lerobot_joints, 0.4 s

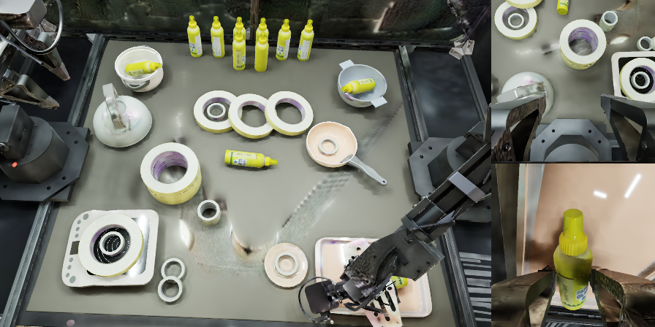R joints 42 23 18 9 73 21, -238 -266 18, 13 -40 -91, 95 30 0, 30. L joints 6 -62 40 -3 82 6, 9 322 267, -4 -52 -85, -100 -2 6, 55. Camera -368 2 730, 48 0 -88, 4 -100 2
{"right_j1.pos": 41.6, "right_j2.pos": 23.3, "right_j3.pos": 17.8, "right_j4.pos": 9.3, "right_j5.pos": 73.3, "right_j6.pos": 21.0, "right_grip.pos": 54, "left_j1.pos": 5.7, "left_j2.pos": -62.2, "left_j3.pos": 40.1, "left_j4.pos": -3.2, "left_j5.pos": 82.3, "left_j6.pos": 5.9, "left_grip.pos": 100}

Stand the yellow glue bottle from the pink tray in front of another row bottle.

{"right_j1.pos": 39.5, "right_j2.pos": 13.0, "right_j3.pos": 19.1, "right_j4.pos": 3.9, "right_j5.pos": 79.4, "right_j6.pos": 27.7, "right_grip.pos": 36, "left_j1.pos": 5.7, "left_j2.pos": -62.2, "left_j3.pos": 40.1, "left_j4.pos": -3.2, "left_j5.pos": 82.3, "left_j6.pos": 5.9, "left_grip.pos": 100}
